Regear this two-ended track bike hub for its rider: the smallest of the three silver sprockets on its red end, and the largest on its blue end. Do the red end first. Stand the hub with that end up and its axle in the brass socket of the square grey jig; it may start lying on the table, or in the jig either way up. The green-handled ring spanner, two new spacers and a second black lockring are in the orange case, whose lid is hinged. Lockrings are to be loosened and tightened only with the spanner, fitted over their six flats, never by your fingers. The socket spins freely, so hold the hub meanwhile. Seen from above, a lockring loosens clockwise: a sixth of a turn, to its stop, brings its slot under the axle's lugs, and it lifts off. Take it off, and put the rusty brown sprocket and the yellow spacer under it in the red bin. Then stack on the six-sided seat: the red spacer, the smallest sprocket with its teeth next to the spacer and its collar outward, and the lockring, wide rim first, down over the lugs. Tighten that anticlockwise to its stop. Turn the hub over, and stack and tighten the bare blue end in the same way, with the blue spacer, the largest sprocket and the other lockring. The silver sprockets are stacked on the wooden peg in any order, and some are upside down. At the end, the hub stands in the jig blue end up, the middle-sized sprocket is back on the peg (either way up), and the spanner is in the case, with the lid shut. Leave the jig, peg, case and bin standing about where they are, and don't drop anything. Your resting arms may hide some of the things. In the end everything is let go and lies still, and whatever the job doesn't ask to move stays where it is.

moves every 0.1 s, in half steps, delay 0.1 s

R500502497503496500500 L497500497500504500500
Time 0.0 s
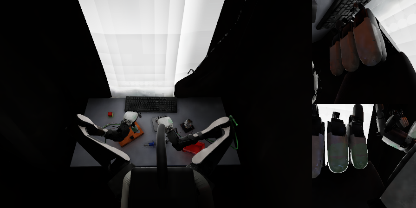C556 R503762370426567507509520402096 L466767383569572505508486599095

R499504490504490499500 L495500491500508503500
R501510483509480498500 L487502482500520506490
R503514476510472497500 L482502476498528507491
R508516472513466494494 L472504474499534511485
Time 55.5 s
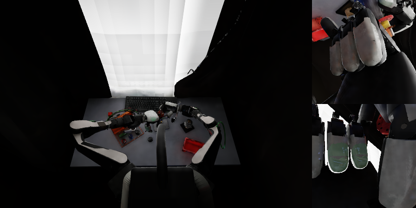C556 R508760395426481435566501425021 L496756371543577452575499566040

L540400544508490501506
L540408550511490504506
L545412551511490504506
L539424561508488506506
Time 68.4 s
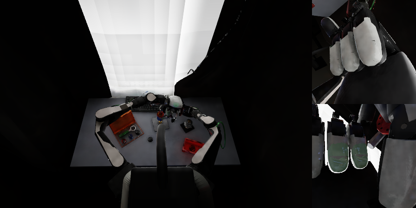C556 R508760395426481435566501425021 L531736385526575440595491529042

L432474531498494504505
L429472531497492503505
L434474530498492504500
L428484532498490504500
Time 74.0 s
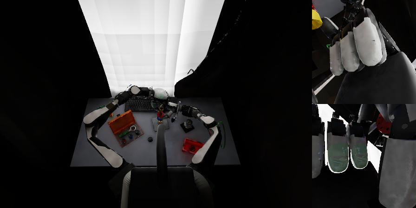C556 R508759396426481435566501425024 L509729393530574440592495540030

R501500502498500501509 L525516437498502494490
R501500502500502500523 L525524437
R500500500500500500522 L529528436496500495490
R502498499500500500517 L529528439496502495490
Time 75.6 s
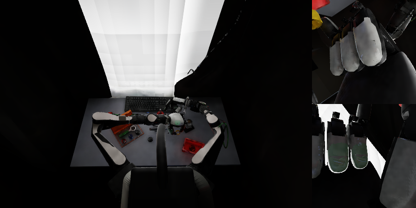C556 R524757403423498437563501423048 L537751358535573441591489540030

R548484498516508479500 L563538457494504502490
R547486494519508479500 L566538460495502504490
R546488492517508480500 L564536459494504505490
R543492489514510480500 L568534456493504504490
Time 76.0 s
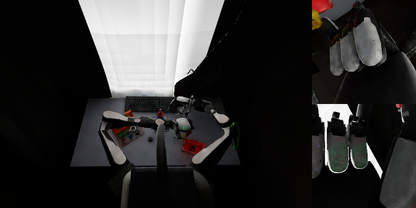C556 R532756403421517441560502420048 L548758353532574441592491539030

R544498487514510480500 L570534456493502504490
R540498485513508481500 L566532460495502504490
R540500482512508480500 L567530459494504505490
R543506479515510477500 L571532460495504507490
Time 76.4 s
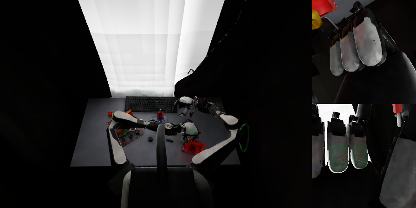C556 R539756401421533448556503417048 L560765348529575440592495539030

R539506478512510480500 L566528463494502505490
R546506471511510475496 L557532465495502504490
R557510468514512470500 L549542469
R561506464514512470500 L530544480
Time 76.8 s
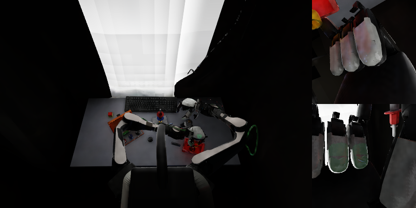C556 R547758398426552457552504415048 L570771344527575439592499539030

R557500465509512474500 L514538486
R546496471506510479500 L505528490
R530496483502506487500 L502516496
R524502485502504490500 L502512496
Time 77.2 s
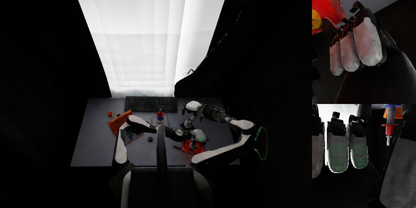C556 R556759393433566466547502412048 L573778342526575439592499539030

R522506486504504489500 L500510494
R520508483502504490500 L500510494
R517504486501504492500 L501510492
R515504490499502493500 L502508493
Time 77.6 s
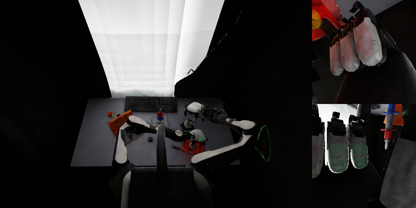C556 R560760391437572469546501411048 L573780343526575440592499539030

R512502492 L501506492
R509508495502502496500 L501504492
R506512495 L501504492
R502512493 L501504492
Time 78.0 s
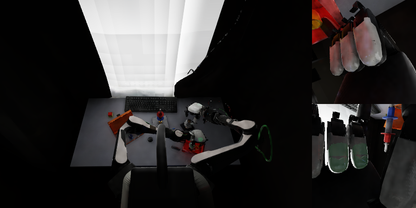C556 R562761390440574470545501411048 L573781343526575440592499539030

R500508494 L501504492
R500504497 L501502492
L502500493
L502498493
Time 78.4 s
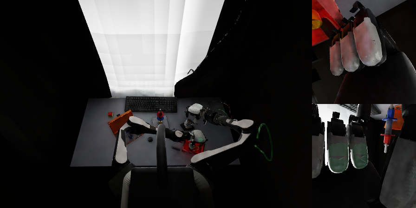C556 R563762389440574471544500410048 L573781343526575440592499539030

L502498493
L500498494
L502498496
L500500497
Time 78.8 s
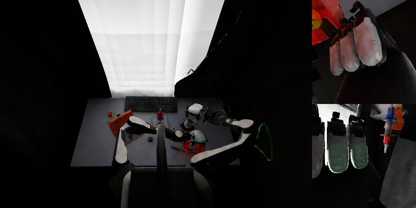C556 R563762389440574471544500410048 L573781342526575439592499538030

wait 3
R502502499 L500500500500500500507
R502504499
R500512497 L500500500500500500514
R499516498499498498500 L500498500500500500507
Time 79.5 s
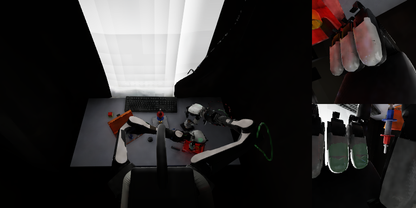C556 R563763389440574471544500410048 L573781342526575439592499538030

R499522498 L500498500500500500511
R500524500 L500498503501500502510
R500520500 L500488503501500502511
R499514498 L500476500498498501509
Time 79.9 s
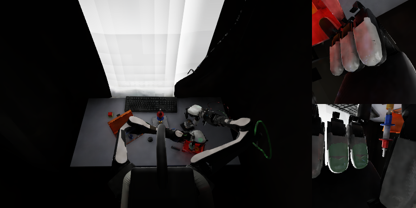C556 R562766389441574470545499411048 L573781342525575439592500538034

R500506500500500500471 L500458500499500498507
R501502502502502499471 L496446501499500498506
R503500503502502499479 L469454513497498500505
R502502499500500500492 L447464521494498502505
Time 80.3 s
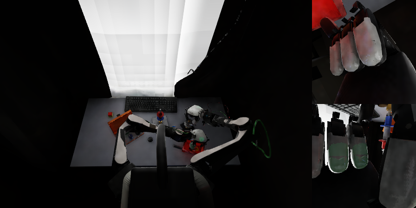C556 R562767389440575470545500411030 L573774341525574438593500537038

R502500499500500500492 L425486529494498505505
R502500499500500500492 L419494532493498504505
L422500532494498502505
L422502529494498502505
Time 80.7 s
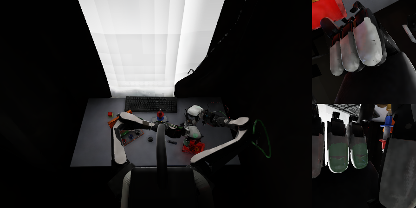C556 R562767389440574470545501411030 L561771345523573436593503537039

L419504524494498502505
L422502522493496501500
L420502523496496501505
L419504524497496503505
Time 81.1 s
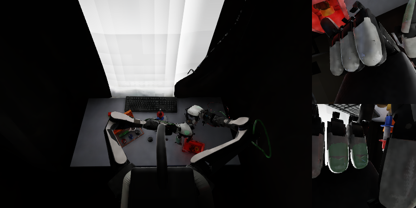C556 R562767389440574470545501411030 L547771349523570433593505538039

L422504522
L422504519496494501505
L419504519496494498500
L423506518497494500500
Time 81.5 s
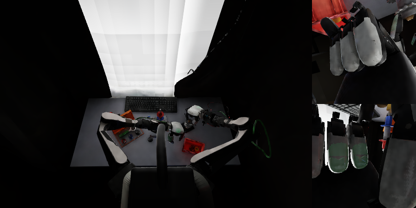C556 R562767389440574470545501411030 L533772352524569432592506539040

L420508518497492500500
L419506513499492498500
L426504508496490498500
L424504509493488498505
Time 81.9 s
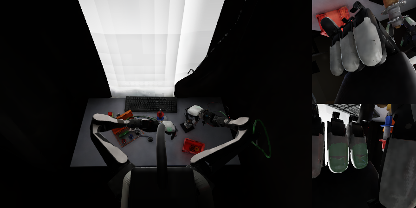C556 R562767389440574470545501411030 L520773355526569432591506541040

L420506510496490498505
L424508512500492500505
L422508511501490502505
L421506506502490499505
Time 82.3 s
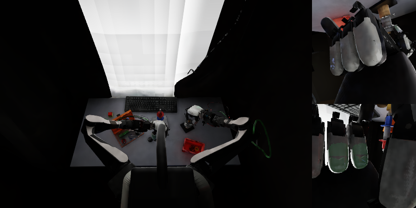C556 R562767389440574470545501411030 L506774357530567433589506546041

L427506504499490498500
L424506507500488500500
L421506506503488500500
L427506504501488502500
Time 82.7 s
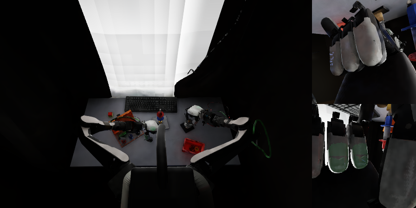C556 R562767389440574470545501411030 L493776357535567435586504551042

L424506504501488502505
L424504504503488500505
L430504504503490500500
L427504504503488500505
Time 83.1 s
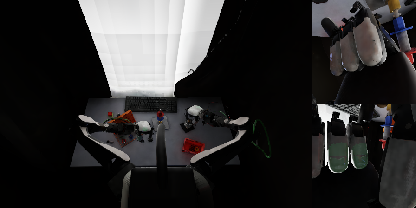C556 R562767389440574470545501411030 L480777357540568438582503557042

L422504503504488502505
L426504502503488503500
L424504504503488503500
L423502502504486502500
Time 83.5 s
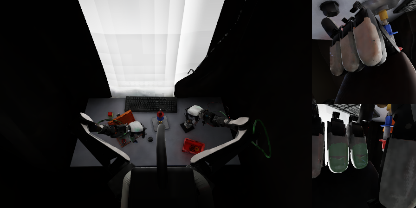C556 R562767389440574470545501411030 L468778357544569442578502563043

L419504500505486503500
L419502500505486503500
L423500499505486503500
L429500500504488505500
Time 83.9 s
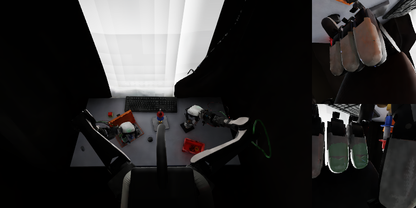C556 R562767389440574470545501411030 L454778357549571449572501570043

L448500500503492503500
L457504502503494503500
L464506501504494502500
L466508500504494502500
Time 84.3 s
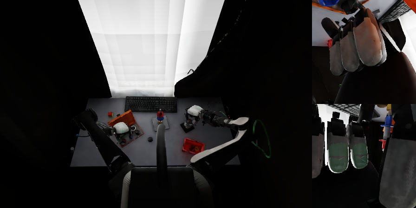C556 R562767389440574470545501411030 L444778357550573453568500574043

L475508498
L480506498501496502500
L483506499
L486504499
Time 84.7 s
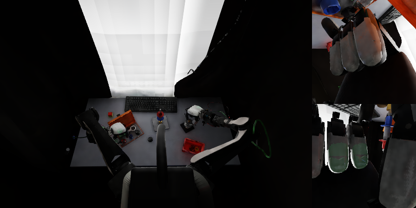C556 R562767389440574470545501411030 L439779357551574456566500575043

L489508499
L491512502
L493514501501498502500
L497508500
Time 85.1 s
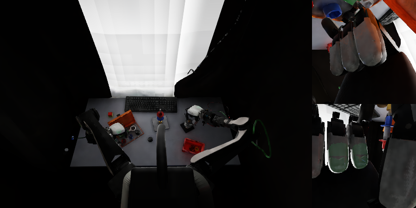C556 R562767389440574470545501411030 L437781357551574456565500576043

hold
hold
hold
R500496500 L498502501500494500500
R500492500 L498502501500488500500
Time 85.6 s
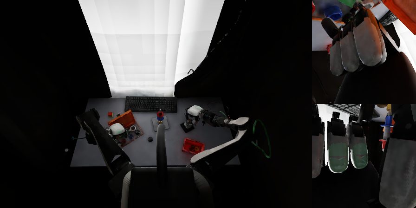C556 R562767389440574470545501411030 L437781357551575457564500577043

R500476500 L502506499500480500500
R500462500 L505508496499476498500
R514452507 L505518493499482498500
R529450509 L503526495499490498500
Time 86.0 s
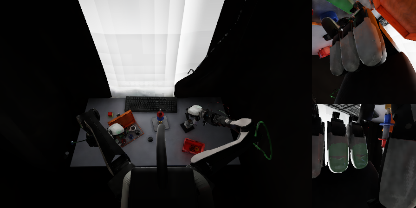C556 R563764388440574469545498411030 L437782358556575464555499584043

R554474512 L503524495
R573496515 L503518497
R569508510 L503510500
R565524505 L501508502500500500473
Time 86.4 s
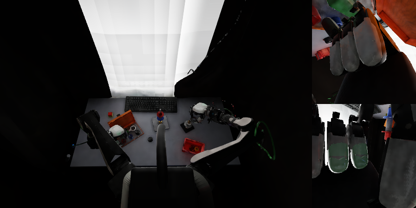C556 R572759390440574470545500411030 L437785357558574465552499585044

R558538501 L501508502500500500473
R553546494 L501506502501500502480
R554548493 L500506503501500502493
R556550492 L500506503500498503494
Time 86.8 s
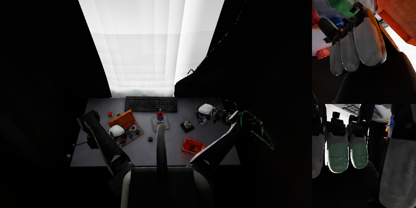C556 R583765390441575471545500411030 L437786357558574465553499585029

R550546491 L500506503498498501494
R549550487499500498490 L500504500500498500504
R545548488 L500504500
R542546488 L500504500
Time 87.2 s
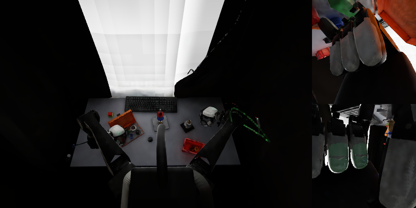C556 R592774389441575470545500411030 L438786357558574465552499585029

R526544491 L499504498
R513538494 L499504498
R505532496 L499504498
R503524497 L499504498
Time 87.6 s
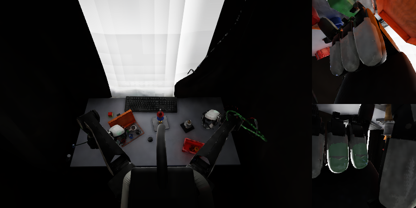C556 R598781387442576470545499411030 L438786357558574466552499585029

R502514499 L499504498
R500510500 L499504498
R497512503 L499504498
R497514503 L499504498
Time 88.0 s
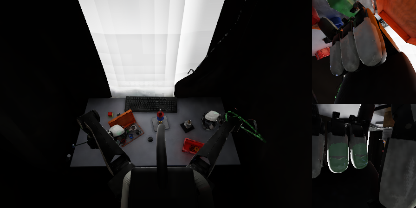C556 R598784387442575470545499411030 L438786357558574466552499585029

R496516501 L499504498
R496514501 L499504498
R496510501 L499504498
R497504503 L499504498
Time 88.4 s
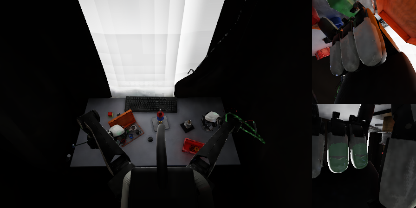C556 R598787386442575470545499411030 L438786357558574466552499585029

R497500503 L499504498
R497500503 L499504498
R497500503 L499504498
R497500503 L499504498
R496500501 L499504498
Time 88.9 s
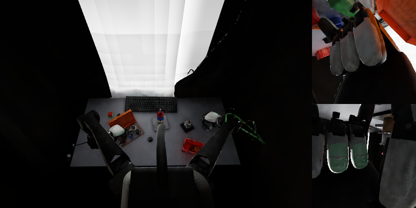C556 R598787387441575470545499411030 L438786357558574466552499585029

L499504498
L499504498
L499504498
L499504498
L499504498
L499504498
L499504498
R500500500500502500507 L499500498
L499496498
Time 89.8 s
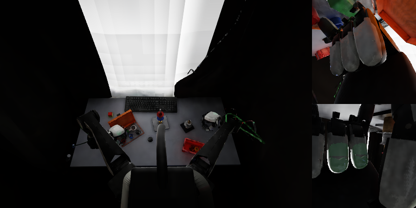C556 R598787387441575470545500411030 L438786357558574466552499585029

R500500500500502500514 L499478498
R500500500500500500508 L499462498
R500498500500500500512 L499458498
R500498500500500500511 L500460503
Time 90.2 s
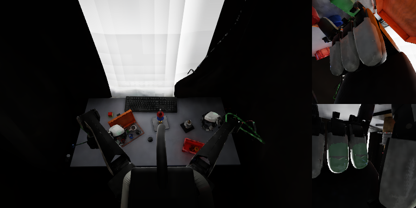C556 R598787387441575470545500411031 L437783357557574466551500586029

R500486500500500500512 L498474501
R502476499500500500510 L500484500
R494458502500502500509 L502492499
R488444505500504500508 L503492497
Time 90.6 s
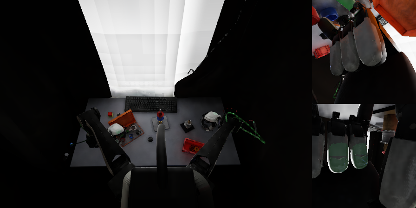C556 R597785387441575470544500410037 L437780357557575466551500586029

R465440508498508504511 L502492499
R449444511498512507510 L502492499
R451458510501510507508 L500494500
R447460508501512507511
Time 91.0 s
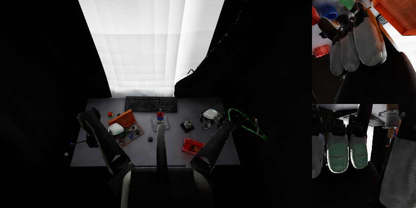C556 R591776387437573473539499408043 L437779357557574466551499586029

R440460506498514507511
R440460506499514508509
R438456508501514510512
R437456506498516510511
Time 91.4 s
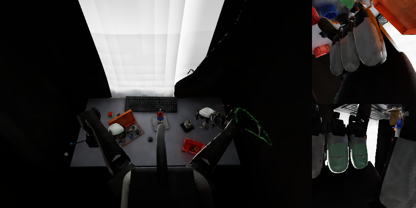C556 R580770388432569478531500405049 L437779357557574466552499586029

R441458505498514510509
R446464504499512508509
R453470503499512508508
R456474501498510510507
